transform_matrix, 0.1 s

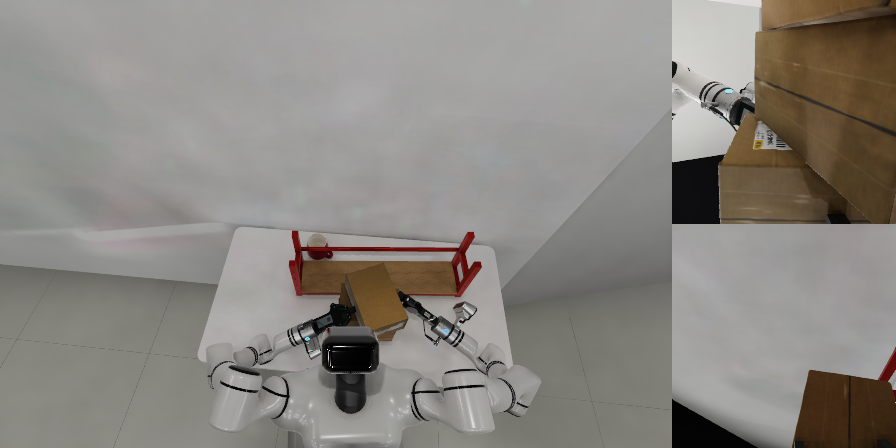R 324 -162 254, 54 82 19, 24 7 -97, 62. L 282 -18 250, 32 -89 31, 94 33 -5, 0. Camera -113 19 1331, 55 2 -83, 1 -100 -1
right matrix: 0.806 0.238 0.542 0.324 -0.571 0.072 0.818 -0.162 0.156 -0.969 0.194 0.254; gripper: 0.062
left matrix: 0.057 0.944 0.325 0.282 -0.305 0.326 -0.895 -0.018 -0.951 -0.048 0.306 0.250; gripper: 0.000

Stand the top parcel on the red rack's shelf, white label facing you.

right matrix: 0.817 0.235 0.526 0.318 -0.555 0.078 0.828 -0.154 0.154 -0.969 0.194 0.260
left matrix: 0.064 0.944 0.324 0.284 -0.310 0.328 -0.892 -0.021 -0.948 -0.044 0.314 0.260
